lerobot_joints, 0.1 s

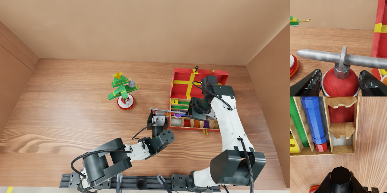R joints -2 98 86 -78 -12 94, 312 -232 165, 2 23 -97, -99 12 0, 17. L joints -64 115 51 42 -63 -22, 331 -68 131, 99 4 -16, 4 -100 1, 37. Camera 54 -19 862, 45 2 -89, 3 -100 -1
{"right_j1.pos": -1.6, "right_j2.pos": 97.8, "right_j3.pos": 86.5, "right_j4.pos": -78.0, "right_j5.pos": -11.5, "right_j6.pos": 94.0, "right_grip.pos": 18, "left_j1.pos": -63.8, "left_j2.pos": 114.6, "left_j3.pos": 51.1, "left_j4.pos": 41.6, "left_j5.pos": -63.0, "left_j6.pos": -21.9, "left_grip.pos": 40}

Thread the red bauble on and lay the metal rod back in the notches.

{"right_j1.pos": -1.6, "right_j2.pos": 97.8, "right_j3.pos": 86.5, "right_j4.pos": -78.0, "right_j5.pos": -11.5, "right_j6.pos": 94.0, "right_grip.pos": 14, "left_j1.pos": -63.7, "left_j2.pos": 114.4, "left_j3.pos": 51.4, "left_j4.pos": 39.9, "left_j5.pos": -63.1, "left_j6.pos": -22.8, "left_grip.pos": 52}
